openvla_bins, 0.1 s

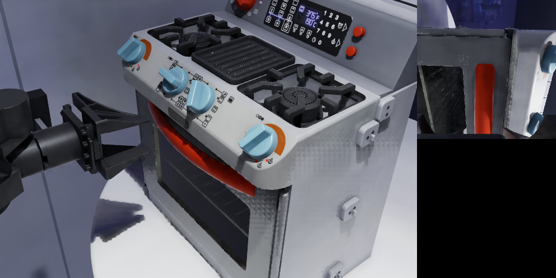R -100 -3 704, 81 -29 51, 4 -84 -54, 52. Camera 670, 0 -81 -58

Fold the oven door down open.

129 128 129 128 128 128 179
